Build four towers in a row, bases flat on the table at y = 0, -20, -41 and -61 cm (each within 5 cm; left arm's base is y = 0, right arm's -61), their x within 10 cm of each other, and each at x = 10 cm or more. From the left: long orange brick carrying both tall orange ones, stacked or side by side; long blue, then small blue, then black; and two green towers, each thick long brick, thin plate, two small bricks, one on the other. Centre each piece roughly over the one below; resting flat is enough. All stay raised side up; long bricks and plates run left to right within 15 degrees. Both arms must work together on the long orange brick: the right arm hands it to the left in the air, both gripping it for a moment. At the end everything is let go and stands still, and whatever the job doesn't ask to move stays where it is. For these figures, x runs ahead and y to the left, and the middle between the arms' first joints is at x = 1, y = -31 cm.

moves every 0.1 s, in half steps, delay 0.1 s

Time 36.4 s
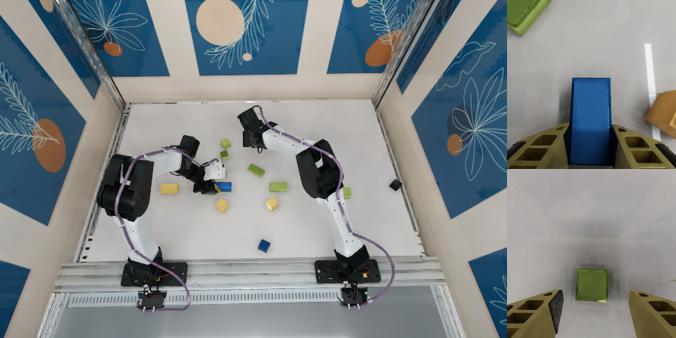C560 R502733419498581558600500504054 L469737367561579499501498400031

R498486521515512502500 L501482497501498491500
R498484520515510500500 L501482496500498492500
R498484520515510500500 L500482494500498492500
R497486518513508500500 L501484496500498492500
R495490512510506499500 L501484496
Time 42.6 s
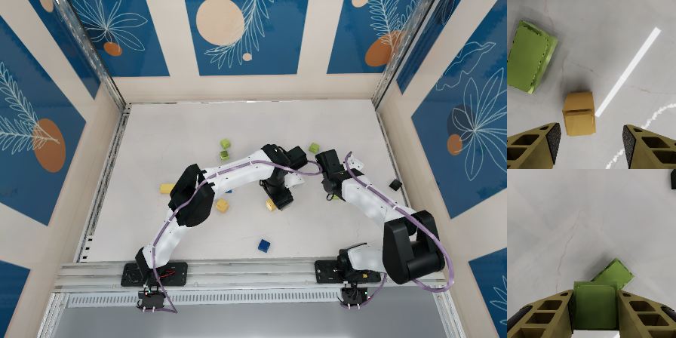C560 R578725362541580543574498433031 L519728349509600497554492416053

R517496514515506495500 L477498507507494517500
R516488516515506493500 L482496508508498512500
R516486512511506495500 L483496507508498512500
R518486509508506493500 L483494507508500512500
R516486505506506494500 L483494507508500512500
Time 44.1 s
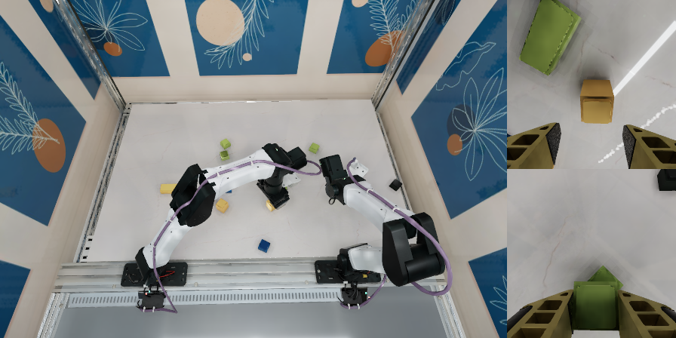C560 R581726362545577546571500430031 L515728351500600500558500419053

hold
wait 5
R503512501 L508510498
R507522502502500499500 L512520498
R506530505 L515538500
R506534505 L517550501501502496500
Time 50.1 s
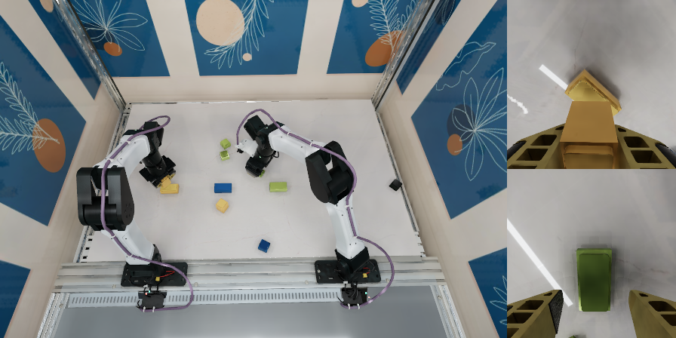C560 R503736387482598511552500585054 L421727367499600500569500572031

R501494504
R501496502
R501496502
R501496502
R501496502
R501496502
R501496502
R501496502
R501496502
R501496502
R501496502
R495510506 L499512498
R490522507 L501526496499500498500
R493532504 L501536496
R497542497 L501540496
R497542497 L503526501
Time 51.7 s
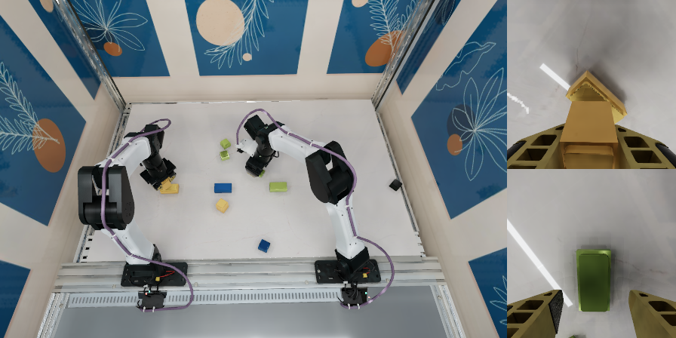C560 R502736388481598511552500585054 L420730365499600499569501572032

R500542494 L502514506
R499532496 L502504508
R499532496 L503504503
R498532494 L503504501
R500530494 L502504499
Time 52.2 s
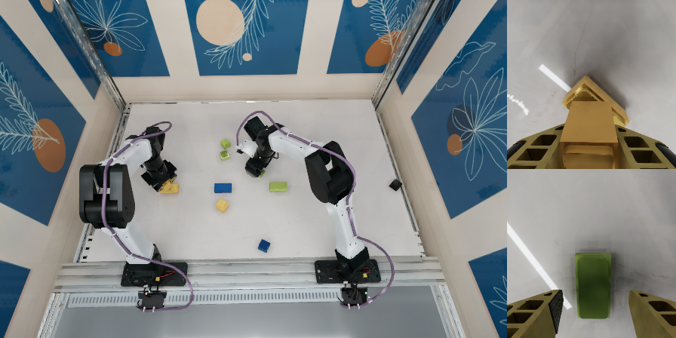C560 R502738388481597512552500585054 L420732366499600500569501572032

R501524496
R502514499
R503504501
hold
R503498501499500498472
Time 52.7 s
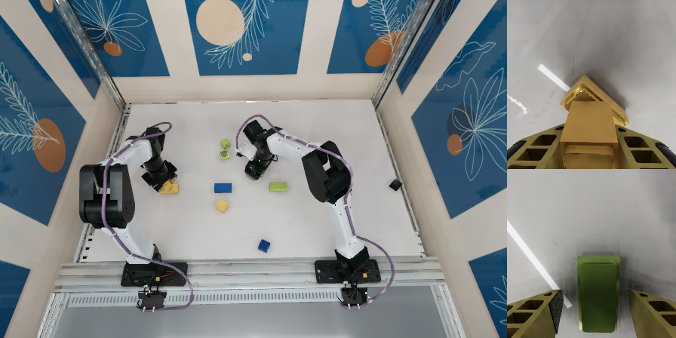C560 R502741387481598511552500586054 L421733366500600500569500572032

R503500501497500499472
R502500499497500499486 L500500500500500500523
L500502500500500500523
R503492501 L500486500500500500514
R501484502 L500472500
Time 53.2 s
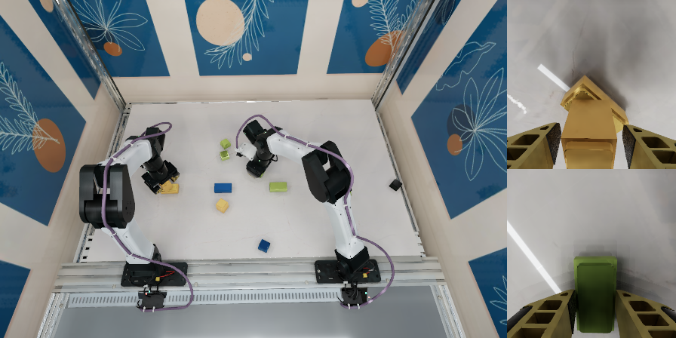C560 R502741387481598511552500586031 L421733366500600500569500572053

R501454502500500500506 L500430500
R502424499 L500390500
R510404493500494500500 L509380510
R519392486500488500500 L516388505503504501500
R544402461502470499500 L552434517503514503500
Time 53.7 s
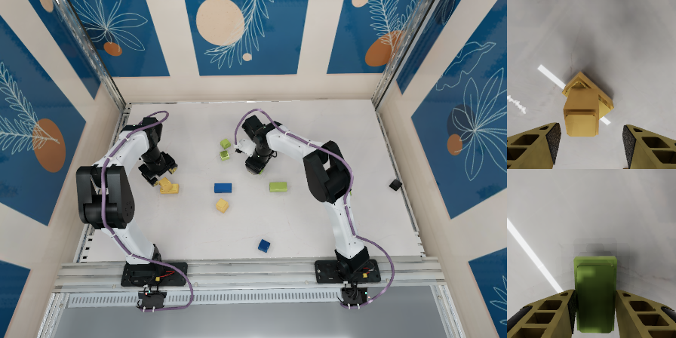C560 R501736388482598510551501586031 L421722369500600501569499572053

R564406444503452501500 L582472533506522505500
R586418427503436503500 L616500564509530508500
R598434417501426504500 L626522588511532509500
R586466419500426506500 L629528610518532511500
R568484424500430508500 L626526622525532513500
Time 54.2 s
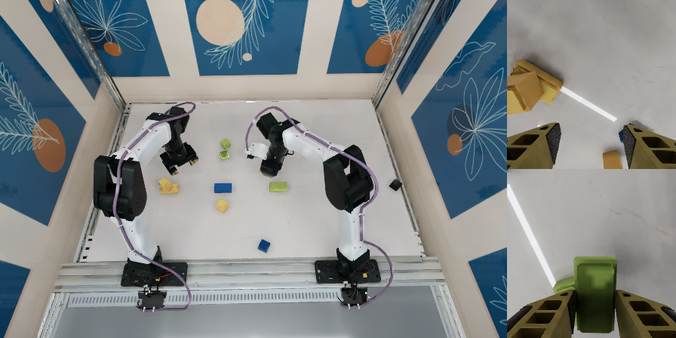C560 R515726378484599505526500597031 L441721378501600503582498557053

R540506446501446510500 L625518624530532516500
R517518467504460513500 L623516625530532516500
R499508490507474515500 L600512605526526517500
R490496501509484516500 L578510587522522516500
R487482506509490516500 L538510553515514514500
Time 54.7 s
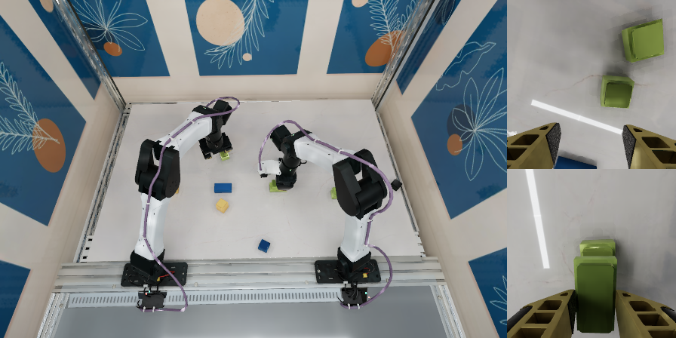C560 R524733368485599497501503600031 L467729399498599515592496538053

R490480503507494515500 L514508531512508513500
R493478498504496513500 L498506515508506512500
R493478498502496512500 L498504515507504510500
R494476495502496512500 L500506513507504508500
R494476495502496512500 L500504513507504508500
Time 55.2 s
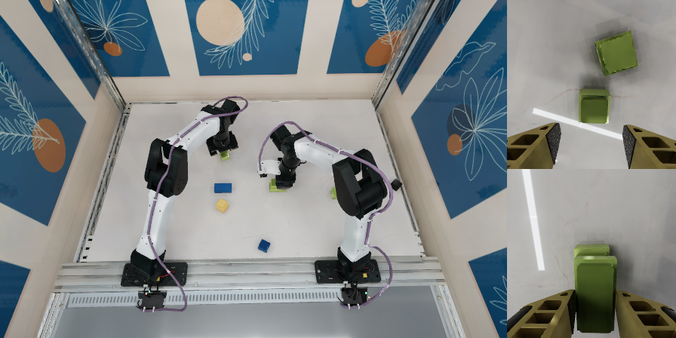C560 R523733369484599499500501600031 L470731403496598517594497535053

R494478495503496510500 L500504513507504508500
R495480497502498508500 L499504511507504508500
R496488499 L499504509507502508500
L499504509505502509500
L500504506504502507500
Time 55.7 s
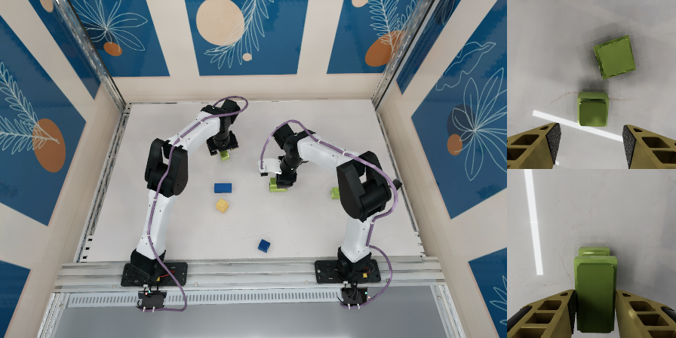C560 R523730369478598499498500600031 L470732404496598519594497534053

L501504504502502506500
L503498503
L501494504
L501492504
L501492504
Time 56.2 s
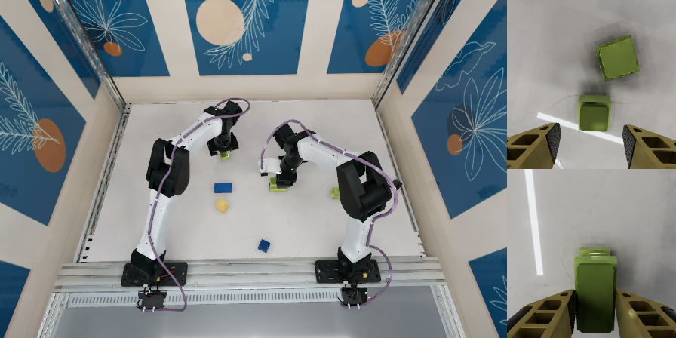C560 R522730369478598499498500600031 L470733404492598520594501533053

L503492503
L503494503
L501496502
hold
hold
